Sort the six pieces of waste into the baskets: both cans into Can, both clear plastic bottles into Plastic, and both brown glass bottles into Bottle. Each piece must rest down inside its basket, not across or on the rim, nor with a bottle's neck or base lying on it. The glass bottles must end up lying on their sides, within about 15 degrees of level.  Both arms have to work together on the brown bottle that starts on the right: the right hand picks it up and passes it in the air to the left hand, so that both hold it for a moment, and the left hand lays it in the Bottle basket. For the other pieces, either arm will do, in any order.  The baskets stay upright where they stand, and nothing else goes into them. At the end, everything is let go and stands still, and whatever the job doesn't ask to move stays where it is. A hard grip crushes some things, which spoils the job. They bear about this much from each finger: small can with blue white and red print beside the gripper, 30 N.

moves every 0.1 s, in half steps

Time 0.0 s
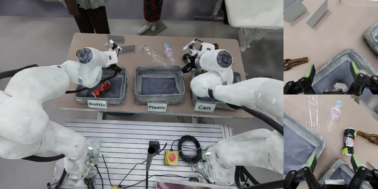C564 R569723414482582554578479559087e617624283 L460735418520586547583511445087e410624297

R468498494500488496500 L486500509496486498500
R433496485498476490500 L473502517492472494500
R393494477495464486485 L457502530486458495500
R381492478495458484485 L454504534484450493500
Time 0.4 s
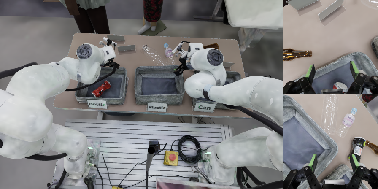C564 R553722410478585548562474574078e615624286 L453735422513589544594503467087e412624299

R373494476495456484489 L448502539482446495489
R375494476495456482500 L450502534484446493489
R375496478495456482500 L450502534484448493491
R373498478495456482500 L452502534484448493500
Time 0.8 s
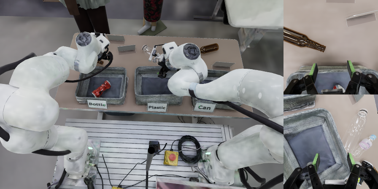C564 R529721404475589539533470589072e611623294 L443736428503593537600495503075e415624304

R373502478495456482500 L450502536482448493500
R373504476495456482500 L452502538482448493500
R375508476495456482500 L450504536482446493500
R375512478495456482500 L450504536482446493500
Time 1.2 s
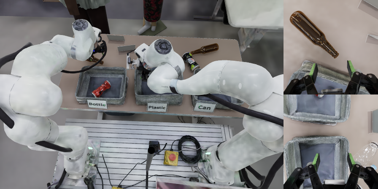C564 R498723397476593526492472596072e599627308 L430737436497598522587492548075e414625315

R375518480497456482500 L450504536482448493500
R375520480497456482500 L450506536484448491500
R375526478495456482500 L452508534484448491500
R375526478495456482500 L452510534482448491500
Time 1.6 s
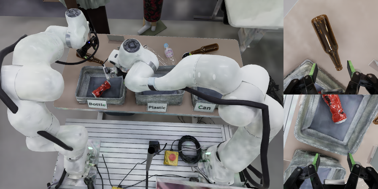C564 R472729391481597516457477587072e583636321 L419739442498600508560495580075e412628327

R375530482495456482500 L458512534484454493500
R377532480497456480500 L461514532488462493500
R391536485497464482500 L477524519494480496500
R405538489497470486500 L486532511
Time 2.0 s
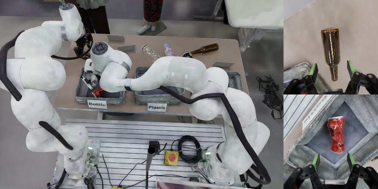C564 R448737386490599509430486570072e564654331 L412744448501600500541500591075e410632336

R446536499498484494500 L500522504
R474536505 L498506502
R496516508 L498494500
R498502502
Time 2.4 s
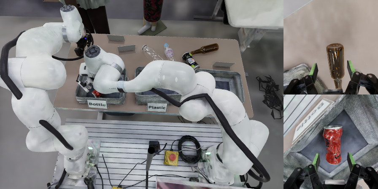C564 R443743386491599507427488568072e558663333 L412745448501600500541500591075e410633337

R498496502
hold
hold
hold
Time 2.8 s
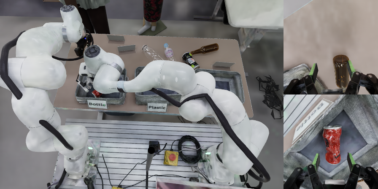C564 R442743386491599508427488567072e558663333 L412745448500600500541500591075e410633337

hold
hold
R496526500
R490550498500498500500
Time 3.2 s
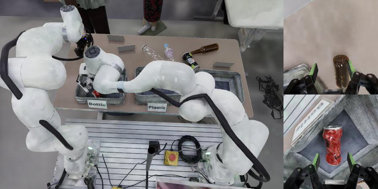C564 R442744386491599507427488568072e558664333 L412745448500600500542500591075e410633337

R486560501
R490548504
R496526504
R496518502
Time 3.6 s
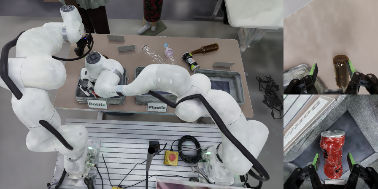C564 R441755386491599507427488567072e555669334 L412745448500600500542500591075e410633337

R496512502502500500460
R498510502502500500460
R498504500500500500460
R498500500500500502464
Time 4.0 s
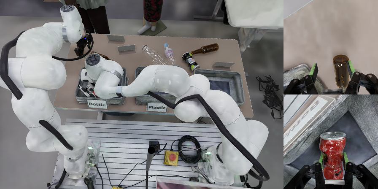C564 R440757387491599508427488567044e554670334 L412745448500600500542500591075e410633337

R500498502500500502474
R500500500500500500482
R502500500500500500482
R502500500500500500482
R500468500
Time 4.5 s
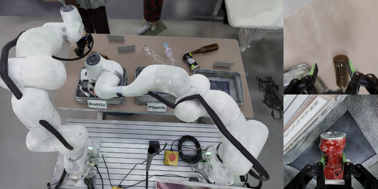C564 R440756387491599508427488567041e555669334 L412745448500600500542500591075e410633337

R500434500
R506392498
R512378497
R542388502
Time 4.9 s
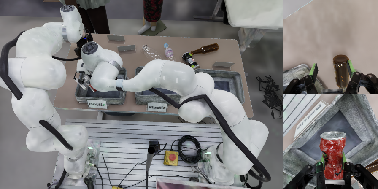C564 R442734387491599509427487567041e559661332 L412745448500600500542500591075e410633337

R572406505
R608448507
R622476504
R628502504
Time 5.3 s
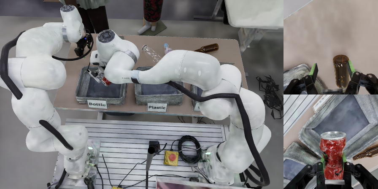C564 R465723389492599508427488567040e575643327 L412745448500600500542500591075e410633337

R626502506
R626502506
R626502506
R626502504
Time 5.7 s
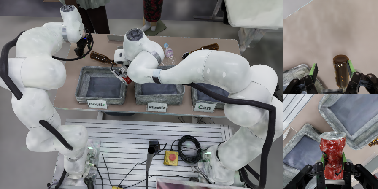C564 R492723392492599508427488567040e591631317 L412745448500600500542500591075e410633337

R626500504
R626500506
R625502508
R625502508
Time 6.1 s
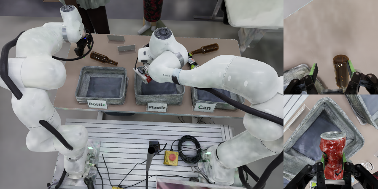C564 R519723394492599508427488567040e603625304 L412745448500600500542500591075e410633337

R624502506
R624500506502512502490
R625500508504524504490
R623502510508532504490
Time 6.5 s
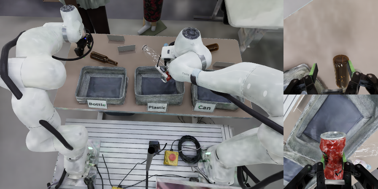C564 R546723396491599511436486576040e611623291 L412745448500600500542500591075e410633337

R625502508510536504490
R625502508510536504490
R627502508508538504490
R625508512508538504490
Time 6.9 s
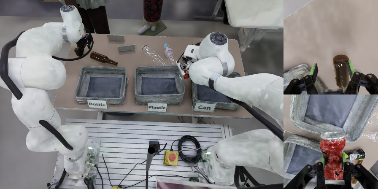C564 R573723398493598519461479590040e617625279 L412745448500600500542500591075e410633337

R625514512510536502490
R625520510510538502490
R625520508510538502490
R613520511508534502490
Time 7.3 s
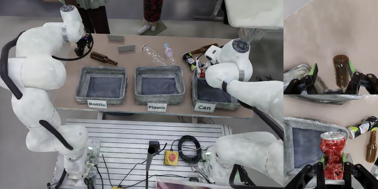C564 R600727401498596527489473596040e617626273 L412745448500600500542500591075e410633337

R601522509508530502490
R574518508506522502490
R556514507504516500490
R524504505502508500490
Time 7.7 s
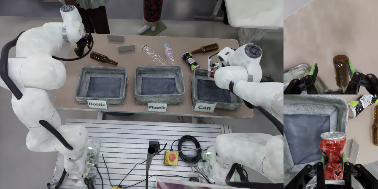C564 R615731402501595531504469595040e616626272 L412745448500600500542500591075e410633337

R506500504
hold
hold
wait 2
R500518492500502500490 L526498497
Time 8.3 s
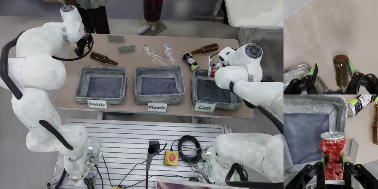C564 R615731402501595531505469595040e616626273 L412745448500600500542500591075e410633337

R499538484500504500490 L552496496
R499560486 L578498492500496500500
R502566498500504498490 L580500490500494500500
R502568504 L572522491
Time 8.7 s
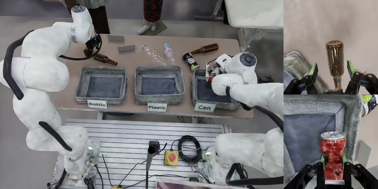C564 R615743399502595530507470595040e615625278 L428745446501600500540500592075e413632337

R500566504 L566540493500496500500
R500554502 L538552500
R502542502 L514548503
R502526502 L498532504
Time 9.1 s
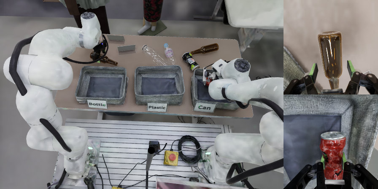C564 R614753400502595530508470595040e615623289 L435755445501600500538500592075e415634341

R502520502 L498524502
R502512502500500500515 L500516504500500500460
R502510502500500500515 L500512502500500500460
R502504500500500500515 L500506504502500500461
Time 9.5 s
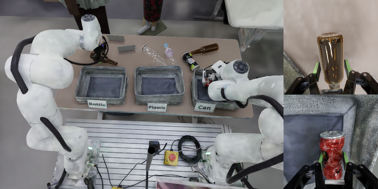C564 R615756400502595530508469595052e615623291 L435757445501600500539500592058e415635342

R502502500500500500506 L500502504502500500472
R502472492 L500502502500500500481
R499442482 L500502500500500500481
R499406484498496500500 L500470500500500500481
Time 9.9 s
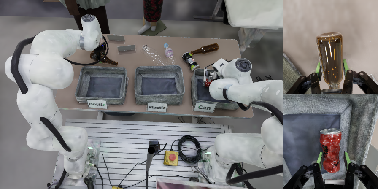C564 R615747398503595531507469595056e615624284 L435757445501600500539500592054e415634341

R500394496496494500500 L500440500
R507426554490490500521 L501398486504494500490
R507464600484486499521 L505386470508488498490
R508502630482484499517 L509408432516482495490
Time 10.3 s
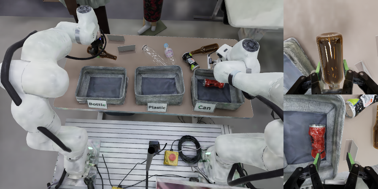C564 R616734411501597525499475597073e617624286 L435737441501600505533495594054e415629327

R510502628484482499508 L509434403520478495490
R510494616484482501500 L510464381524474495490
R510494618484484501500 L512476379524474495490
R508502624484484499500 L513494389522478495490
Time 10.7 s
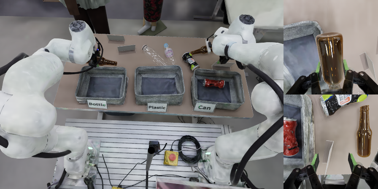C564 R618734436499599514486486598076e616627316 L437730418502598521515479597054e414624296

R508504622484484499500 L511506401520480495490
R510506620484484499500 L509510428516484497490
R512508622484482499500 L505508446512488497490
R509528602486486499500 L503502478506494498490
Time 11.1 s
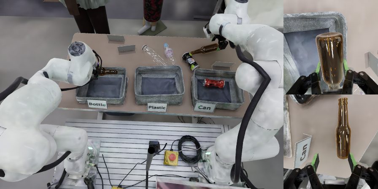C564 R620737461500600504474497596076e615639341 L438732403501595530504470595054e413627277

R504542582488488501500 L502498496
R502544540494494500500 L502496506
R503538514 L502496506
R500518498 L500498504
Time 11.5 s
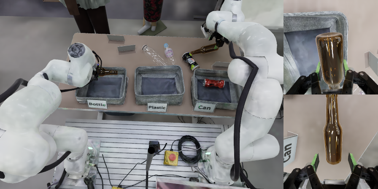C564 R620745468500600500470501596076e615649352 L439731403502595531504469595054e413627276

R500506500 L500498504
hold
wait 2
R502522500 L500528502
R502544500 L500556502500498500490
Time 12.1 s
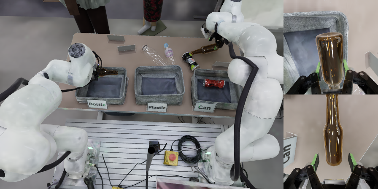C564 R620748468500600499471501596076e615649353 L439735404502595531504469595054e413627278

R502554504 L500582502
R500546504 L502584504
R500526502 L500568504
R500520500 L500554504
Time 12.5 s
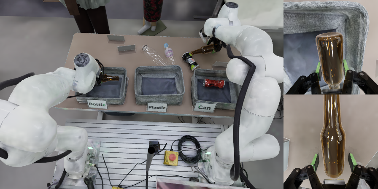C564 R621756469500600499471501596076e615652355 L439751404502595530503470595054e416624291

R500514500500500502460 L498532502
R500510502500500502460 L500524500
R500504502500500500463 L500514500500500502514
R500502502502498500473 L500510500500500502512
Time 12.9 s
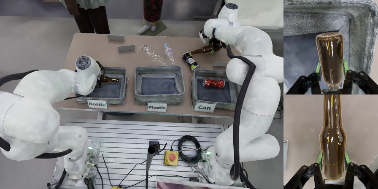C564 R621758468500600499471500596054e615652356 L439755404501595530503469595057e417624297

R498502502500498500481 L500504500502500500512
R500502500500500500481 L500502498500500500505
R500470500500500500481 L499472488
R500438500 L499440480
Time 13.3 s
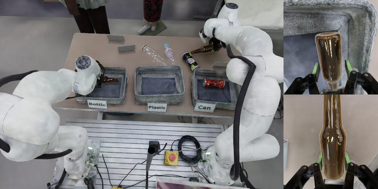C564 R620755469500600500470500595054e615651355 L439752404501595531503469595066e416625293

R494392494498502500490 L501394474
R487376489496506502490 L499378476
R449402470486524509490 L522378495498500500518
R412434450477542517490 L545388510498500500518
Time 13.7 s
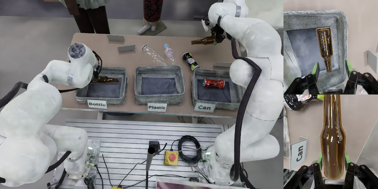C564 R616734466496600496479503598054e615646350 L440729402501595532503468595067e413629272

R389464443475548519490 L579414526498498500516
R393468443477548519490 L594428532498498500506
R393474437475548519490 L604448535500504500500
R391476437475548519490 L598454535500508498500
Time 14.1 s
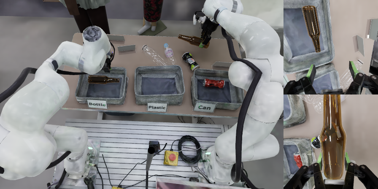C564 R590727452475595480518525595054e612643346 L462711409503595532505468594084e415627278

R389478439477548519490 L567470525508528492500
R389478437477548519490 L545482516515546485500
R391478437477548519490 L528490509517552477500
R389480439477548519490 L534490506517554479500
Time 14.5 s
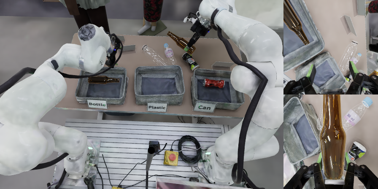C564 R566723438454586476545546576054e610637339 L472706413525589537532456584084e411626282

R389480439477550521490 L541486510517554479500
R389480439477550521490 L539488512517554479500
R391480439477550519490 L539488510515554479500
R389478439477550519490 L541484510515554479500
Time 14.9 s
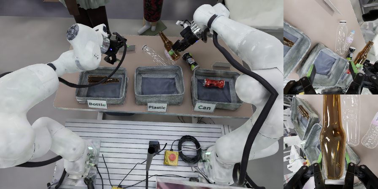C564 R542718426435573481560566545054e608631327 L480703416551579533554440559084e402625290

R389478439479550519490 L541484512517554479500
R391480439479550519490 L541486512517554479500
R401482447479546517490 L541486512515554479500
R410482452481540517490 L541484512515556479500
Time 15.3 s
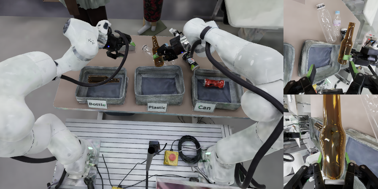C564 R520714414421562495561579511054e607626314 L489700418572567517562426526084e400624300

R434484467487530513490 L535484512515550481500
R453490474492524508490 L533488510513544483500
R480492491496512504490 L526490505510534490500
R494496498 L518494505506526492500
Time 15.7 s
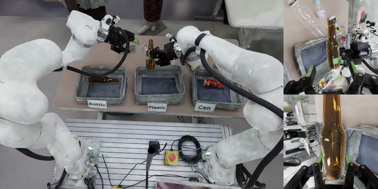C564 R511713409418557502557582498054e606625309 L495697420581558500558419500084e406624310

R504496504 L508496502502512496500
hold
hold
L500502496
L500502496
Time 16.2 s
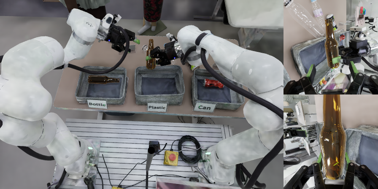C564 R511713409418557502557582498054e606625309 L495697420582557498557418498084e408624312

hold
hold
hold
L524520499
